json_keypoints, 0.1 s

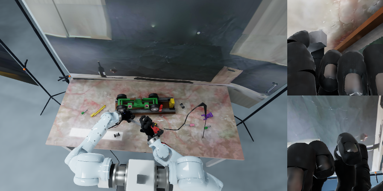R 362 -23 279, 86 -9 -50, -43 -63 -64, 30, tips -32 -122 202, -8 -161 190, -6 -127 125, 12 -123 117, 18 -112 91. L 437 105 60, -24 -46 -86, 91 -41 -4, 12, tips -1 134 207, 11 145 192, 4 121 123, 13 120 110, 29 119 94. Camera -91 -23 1274, 54 3 -84, 5 -100 0
{"right": {"points": [258.5, -12.1, 338.1, 373.1, -7.3, 294.7, 351.3, -39.2, 262.6], "thumb": [-32.5, -121.7, 201.5], "index": [-7.6, -160.9, 190.3], "middle": [-6.5, -127.1, 124.6], "ring": [12.3, -123.0, 116.7], "little": [18.3, -112.1, 91.2]}, "left": {"points": [465.5, 159.4, 163.1, 451.4, 98.2, 59.7, 422.4, 111.3, 60.8], "thumb": [-0.9, 134.3, 206.5], "index": [11.3, 144.6, 192.1], "middle": [4.2, 120.8, 123.3], "ring": [12.6, 119.8, 109.9], "little": [28.6, 118.7, 94.3]}}

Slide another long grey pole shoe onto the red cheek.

{"right": {"points": [258.5, -12.2, 338.3, 373.7, -6.4, 295.9, 350.6, -40.2, 261.9], "thumb": [-32.4, -121.8, 201.6], "index": [-7.4, -160.7, 190.1], "middle": [-6.6, -127.1, 124.5]}, "left": {"points": [465.3, 160.3, 143.8, 444.2, 102.5, 40.2, 426.1, 111.0, 41.1], "thumb": [-1.0, 134.5, 206.5], "little": [28.4, 118.7, 94.2]}}
